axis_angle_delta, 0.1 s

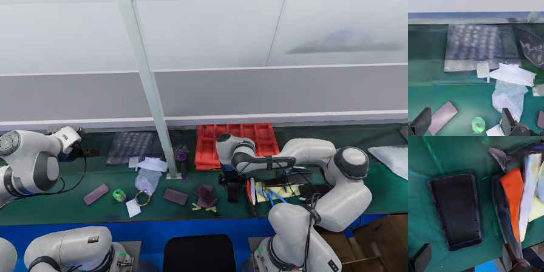R 309 -232 72, -32 -20 -92, -18 -95 27, 89. L 352 434 396, 47 -2 -88, -3 -100 1, 89. Camera -126 -64 1104, 62 -1 -78, -3 -100 -1

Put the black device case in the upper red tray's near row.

right position: 1.1 -0.1 -2.9; rotation: 0.80 0.54 0.26 19.3
left gripper: 8.9
